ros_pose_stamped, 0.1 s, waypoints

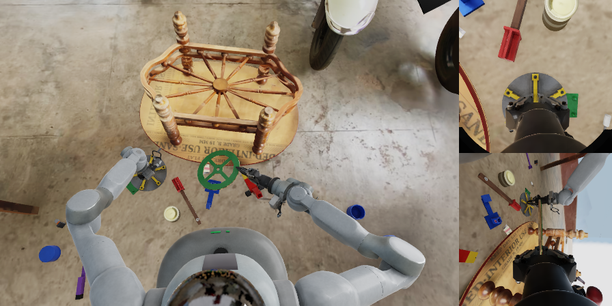R 449 -70 300, 51 75 -43, 26 34 90, 6. L 480 369 27, 0 0 -100, -71 70 1, 10. Camera 149 -5 1426, 31 -3 -95, -1 -100 2
right_pose: {position: {x: 0.4485, y: -0.0701, z: 0.2995}, orientation: {x: 0.259, y: 0.804, z: 0.513, w: 0.151}}
right_gripper: {position: 0.0064}
left_pose: {position: {x: 0.4803, y: 0.3688, z: 0.0274}, orientation: {x: 0.386, y: -0.923, z: -0.003, w: 0.002}}
left_gripper: {position: 0.0095}

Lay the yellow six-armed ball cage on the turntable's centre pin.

right_pose: {position: {x: 0.4487, y: -0.0708, z: 0.2992}, orientation: {x: 0.253, y: 0.804, z: 0.515, w: 0.153}}
right_gripper: {position: 0.0000}
left_pose: {position: {x: 0.4805, y: 0.3690, z: 0.0204}, orientation: {x: 0.384, y: -0.923, z: 0.002, w: 0.005}}
left_gripper: {position: 0.0000}
